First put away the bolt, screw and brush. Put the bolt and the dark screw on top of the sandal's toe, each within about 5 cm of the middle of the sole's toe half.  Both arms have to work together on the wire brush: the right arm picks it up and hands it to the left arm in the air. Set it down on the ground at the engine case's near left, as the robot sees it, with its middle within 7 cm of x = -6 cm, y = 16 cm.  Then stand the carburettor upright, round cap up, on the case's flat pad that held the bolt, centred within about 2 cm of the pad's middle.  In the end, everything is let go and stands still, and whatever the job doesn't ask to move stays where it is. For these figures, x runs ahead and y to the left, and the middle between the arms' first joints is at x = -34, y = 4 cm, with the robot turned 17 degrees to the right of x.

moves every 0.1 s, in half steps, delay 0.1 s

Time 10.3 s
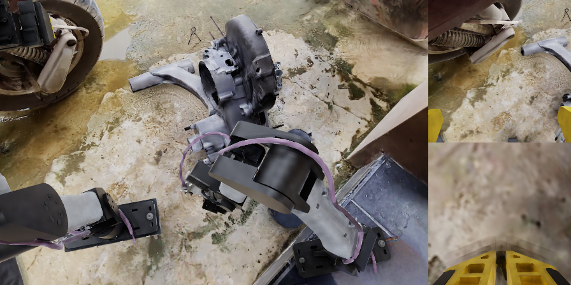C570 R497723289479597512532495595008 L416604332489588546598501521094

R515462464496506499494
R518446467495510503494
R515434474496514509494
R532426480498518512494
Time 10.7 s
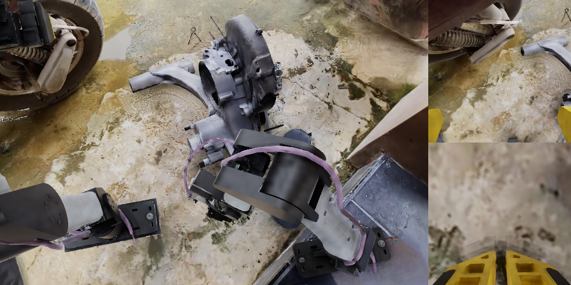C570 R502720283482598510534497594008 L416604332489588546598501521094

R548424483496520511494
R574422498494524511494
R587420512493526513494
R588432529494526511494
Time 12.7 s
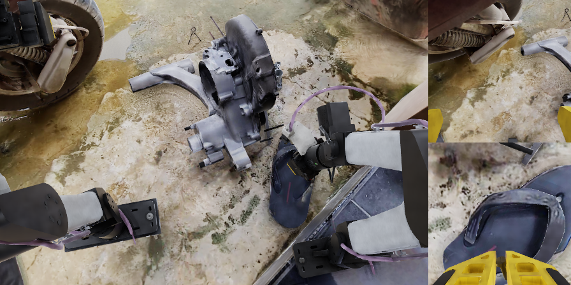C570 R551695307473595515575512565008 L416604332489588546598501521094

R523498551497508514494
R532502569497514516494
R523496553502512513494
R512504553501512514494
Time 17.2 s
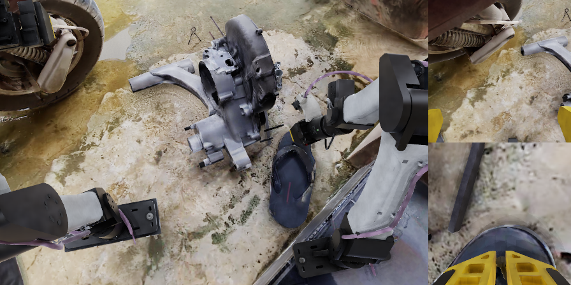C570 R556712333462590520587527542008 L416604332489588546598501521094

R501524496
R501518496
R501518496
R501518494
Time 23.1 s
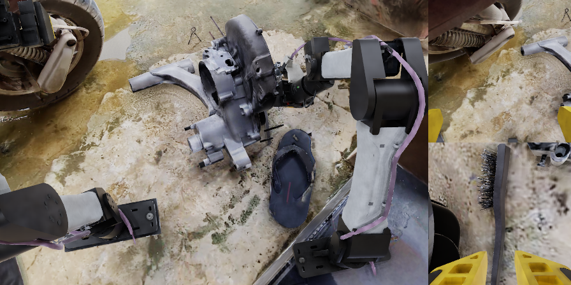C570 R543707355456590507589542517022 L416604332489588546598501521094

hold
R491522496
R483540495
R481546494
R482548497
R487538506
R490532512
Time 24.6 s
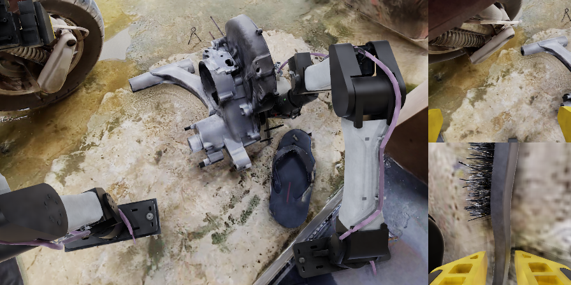C570 R537720351456590504589543517022 L416604332489588546598501521094

R501506518
R503506515
R504506513
R504506513
R504506513
R504506513
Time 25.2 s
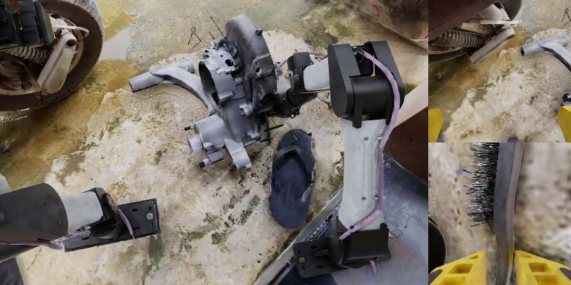C570 R537720353455589505588543518022 L416604332489588546598501521094

R504506509
R505506505
R504506499
R504506499
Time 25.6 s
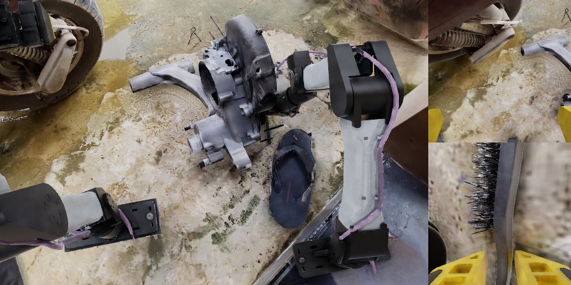C570 R536720354455589507588543518022 L416604332489588546598501521094

R504506499498500498478
R504504499498500498478
R501502496498500500490
R503502496498500498491
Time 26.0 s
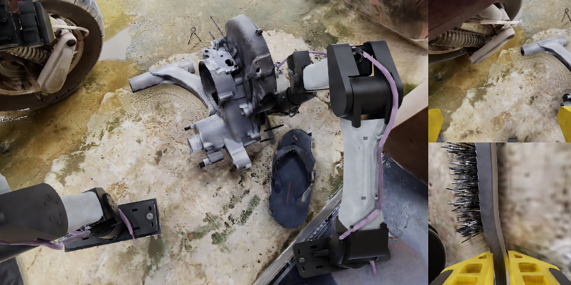C570 R536721354455589507589543517011 L416604332489588546598501521094

R503502496498498498491
R503502496
R503502496
R503502496
R503502496
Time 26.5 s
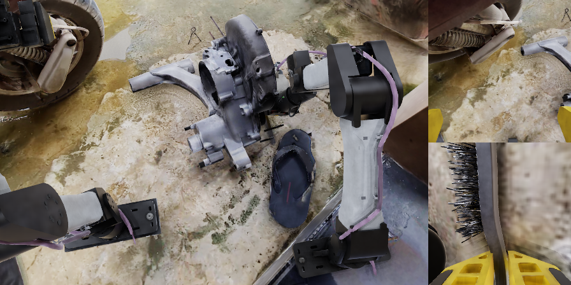C570 R536721354455589507589543517011 L416604332489588546598501521094

R503502496
hold
R499494508501494504491 L511502494499514506460
R495486517506488511491 L523506488499528514460
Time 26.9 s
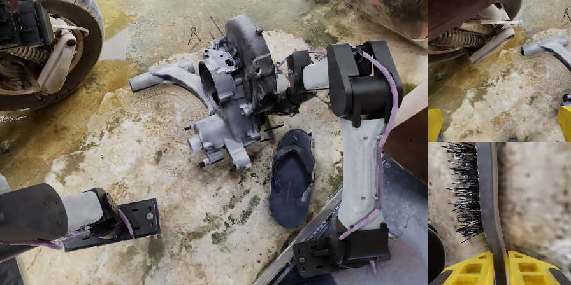C570 R537721354455589506589543518010 L416604332489588546598501521085

R491478527508482520491 L536510480499540518462
R486468534511478527491 L545510476500548522483
R482454543514476533491 L547506476501552525491
R478440551515472537491 L549508477501552525500
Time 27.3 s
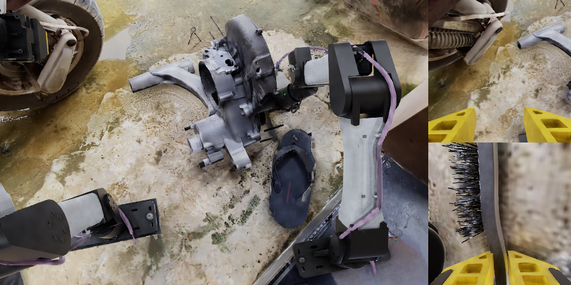C570 R537721357452588503585546525010 L422606329492588547600508503039

R478422555517474542491 L549512477502552523500
R476412552514474543491 L549514477500552522500
R482398533506480542491 L547512476500550522500
R486390522497486538491 L549512479500550522500
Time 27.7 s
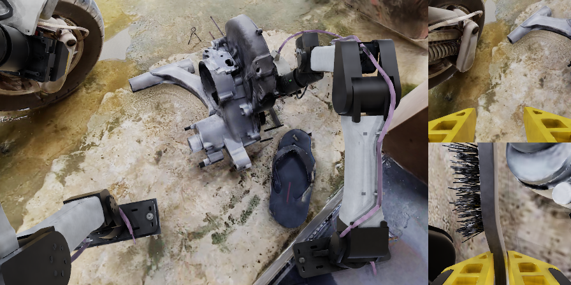C570 R536714367442581505576552539010 L430607325496587549596518477039

R487410504494490531491 L532510484501536516500
R498408491492498523491 L527510485499532514500
R506404477491504517491 L527512485499530514500
R510392478492508513491 L531514485499532514500
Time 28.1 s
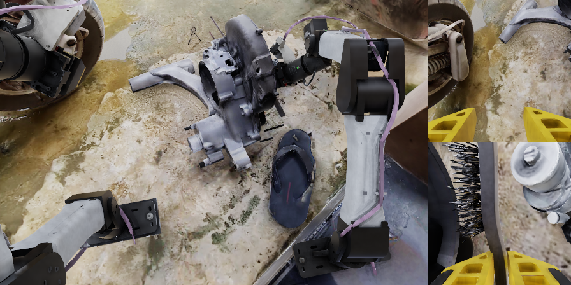C570 R537706369436577500571558540010 L436609322499587549588525459039

R521374477497514506491 L532514482499534514500
R529362477504518499491 L528512481499534514500
R532372471505522495491 L528512483500534512500
R536392462504524491491 L528514483498534512500
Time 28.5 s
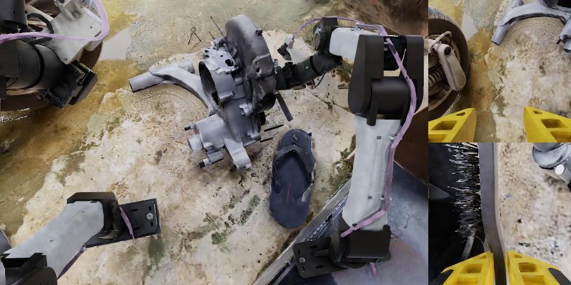C570 R542696362438579499574559533010 L442610320502587549577530444039

R537410456503526486491 L528514481497534514500
R536422450501528484491 L530514479497534514500
R532426447503528484491 L529516477497534514500
R528430446505528483491 L525518476497532514500
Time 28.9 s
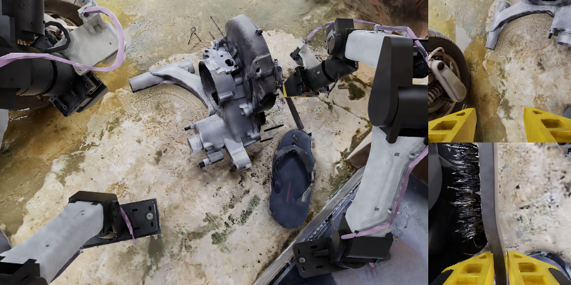C570 R548688351447585501583551523010 L447611318506587548565534431039

R527434442507528483491 L523518476495532513500
R518444469508522489491 L514514482496522509500
R514450466510522492491 L514516480496522509500
R510456457508522489491 L514518478496526511500
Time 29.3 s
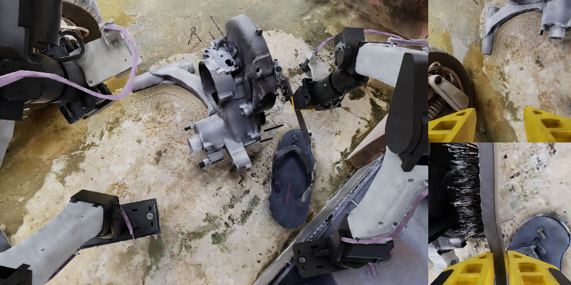C570 R552683340457590504590542513010 L451613316508588547552536423039

R509456430504524489491 L521520473495532513500
R504454456508518491491 L514514480496524511500
R496458458509516494491 L512516478494524511500
R487466449509516494491 L513518476494526511500
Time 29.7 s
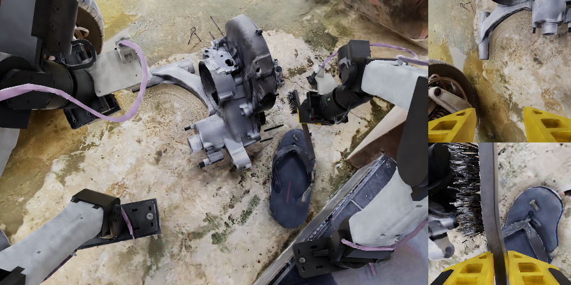C570 R555681330466594506594534505010 L454614314511588546540538417039

R483470426505516493491 L517522473493530513500
R485470450507514495491 L513518476494524511500
R477470459511514498491 L511518476496524511500
R468476453509514498491 L511520474495528513500
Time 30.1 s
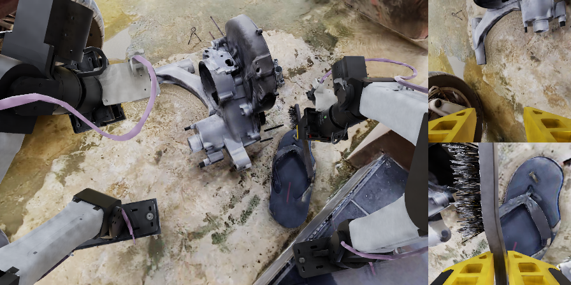C570 R553679319473596506596527500010 L457615312513589543527539412039

R460478440509512498491 L513522472495530513500
R448478443508512500491 L514522470495532515500
R440482450510512502491 L512522470495532515500
R434484453509512504491 L512524470495532515500
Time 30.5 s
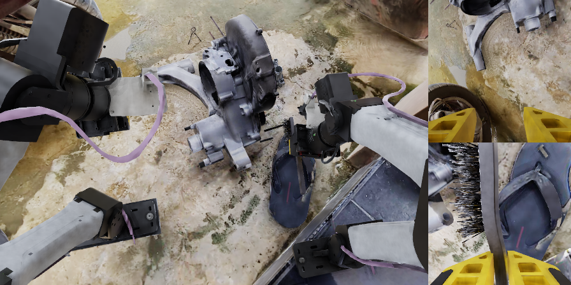C570 R547679308478597507598522500010 L460617309514590541511540409039

R425484466511512506491 L510524469495532515500
R419484477511512508491 L508524469495532517500
R412484483512512510491 L508524469495534517500
R408486489512514510491 L506526467497534518500
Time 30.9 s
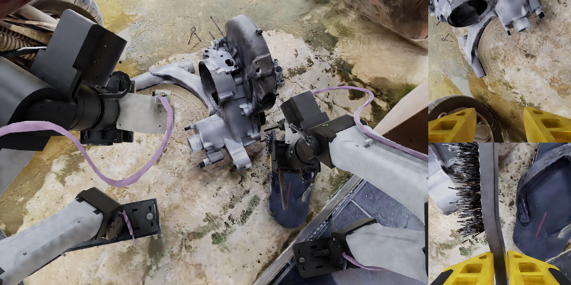C570 R536679300480598507598520502010 L464620306515591538493539408039

R408486493510514510491 L504526466497532518500
R407486497508516510491 L502526466497532518500
R429484507508516512491 L499520475497522514500
R422478514510516514491 L497522473497522514500
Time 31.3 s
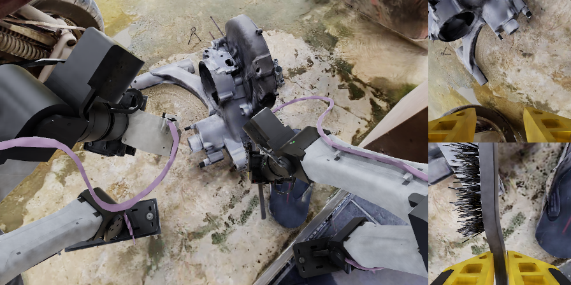C570 R523681295482598508598518504010 L466622302515592535475538411039

R414476512510516512491 L497524471497524514500
R397478507510512512491 L500526465497530516500
R417478507508512514491 L497522473497522514500
R422478506508514512491 L498526469497526518500
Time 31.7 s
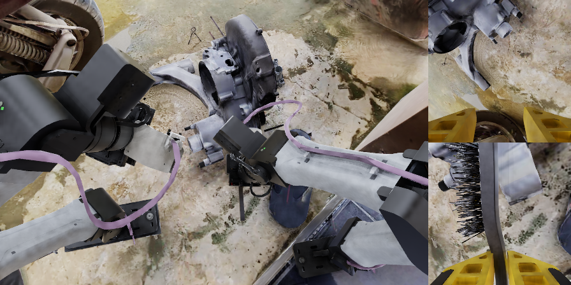C570 R512681294483598511598517503010 L468625299516593534462537415039

R420480503506514509491 L498530465498532520500
R426480502504512509491 L496528467499528518500
R451478503504510511491 L495532462498530520500
R479478506502510511491 L496536458500534522500
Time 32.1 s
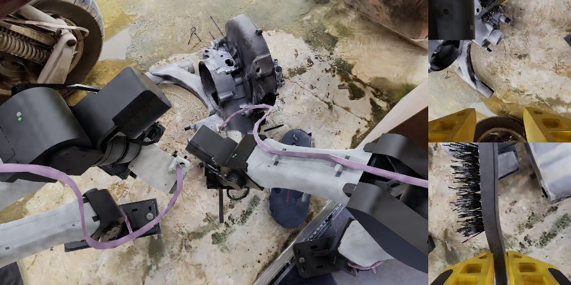C570 R501681293483598513599517501010 L470628294515594531447534422039

R488478508502510509491 L497546449501542525500
R486478508502508511491 L496550446503542527500
R486478508502506511491 L495550448505540525500
R486478508502504511491 L497550451507536526500
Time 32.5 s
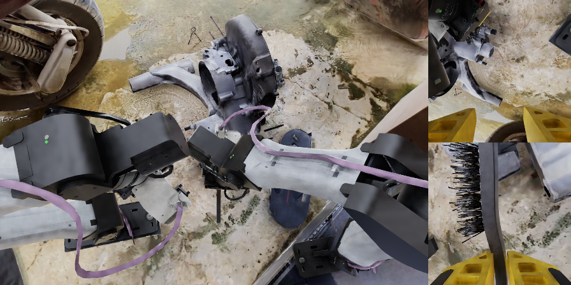C570 R501681293483598513599517499010 L473634286514595529425529440039

R487478506502504509491 L501554451508534524500
R487480506502502509491 L505558454510532524500
R489482506502502509491 L514562456510532524500
R493488503501500506491 L522566457512532523500
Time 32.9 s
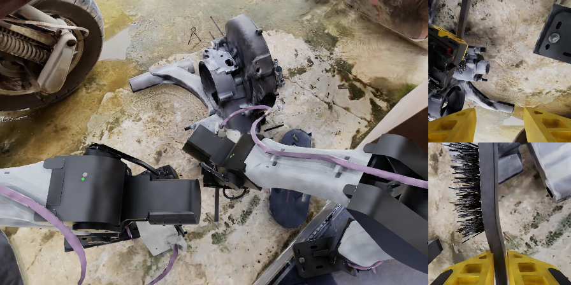C570 R500680293482597514598519497010 L475643276510595529410521462039

R496494499 L517544475510520512500
L526544482508518510500
R496500497 L533542486507520507500
L533546486508522512500
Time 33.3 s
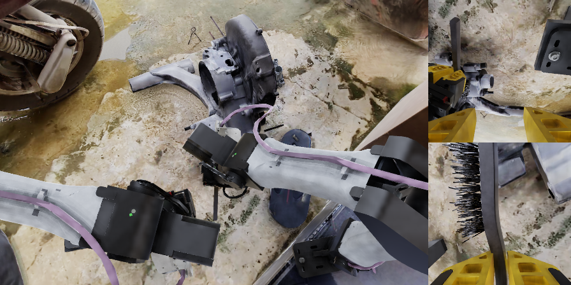C570 R500679294480597515598521497010 L480651271506595531404514477039

L534544490508524512500
L533534498506520509500
L528526501505518507500
L522524502504516509500
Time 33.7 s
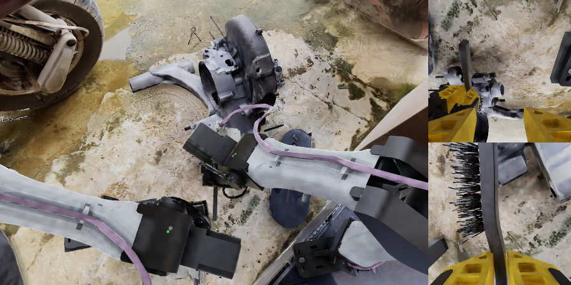C570 R499679294480597515598521497010 L486657268505594533401510487039

L516518503505514507500
L511516504505512507500
L509512506503510507500
L507512507504510509500
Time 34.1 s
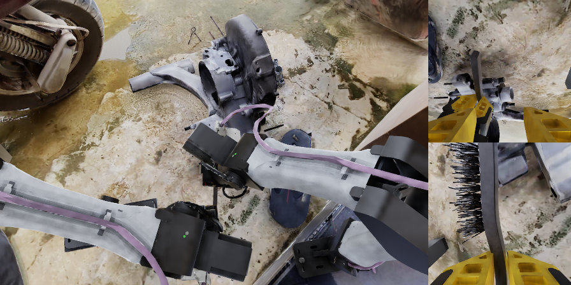C570 R499679294479597514598521497010 L490660268506594533401509493039

L507512507504510509500
L505512505504508509500
L501506506503506507500
L497502506503504505500
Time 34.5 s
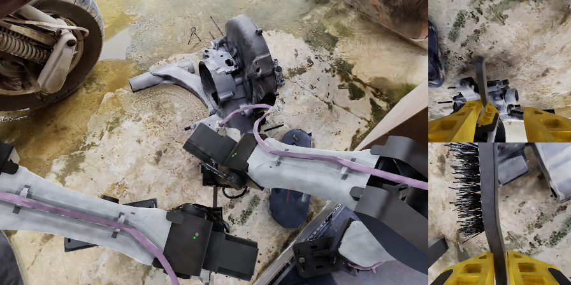C570 R499679294479597514598521497010 L492662268505594533400506497039

L495498507
L493498507
L491498506503500505500
L491498506503500505500
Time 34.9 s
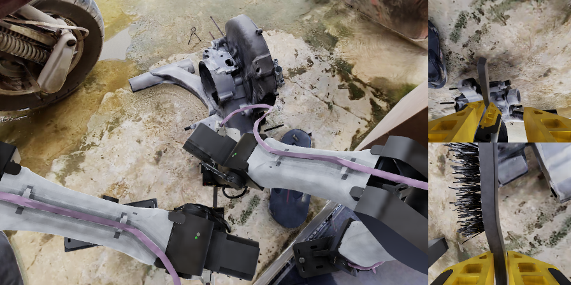C570 R499679294479597514598521497010 L493662268506594533400507498038

L491498506503500505500
L491498506
L491500504
L493500503
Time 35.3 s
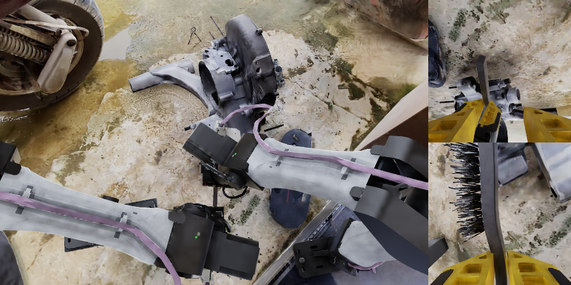C570 R499679294479597514598521497010 L493662268505594534400506498038

L496500501
hold
hold
hold
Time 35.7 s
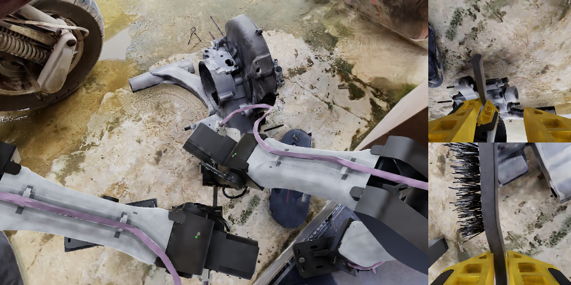C570 R499679294479597514598521497010 L492662269504594535400505498038

L512506500500504502500
L522510504499506504500
L530512504499508504500
L535510500498508500500
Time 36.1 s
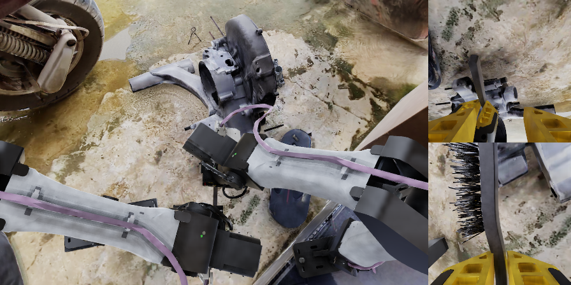C570 R499679294479597514598521497010 L492663270501594535400501499038

R500502500 L535508498497508495500
L533508498497508495500
L533508498497508495500
L533508498497508495500
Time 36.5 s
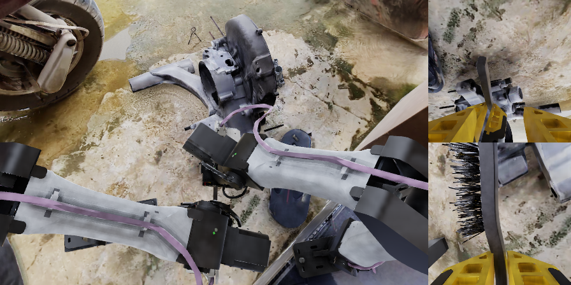C570 R499679294479597515598521497010 L495665270500594535400499503038

R502502502 L531506498497506495500
R502502500 L525504497497504495500
L519500495497502493500
L515500495497502493500
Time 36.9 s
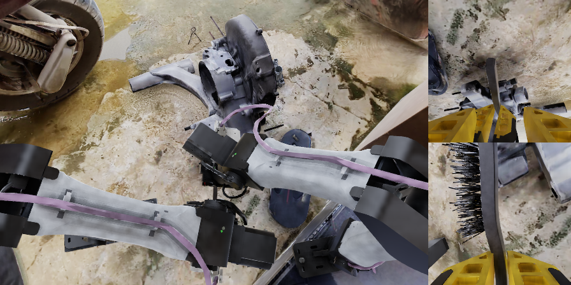C570 R499679294479597515598522497010 L497666271500594535400498505038

L513500494
L513500494
L511500496
L509500496
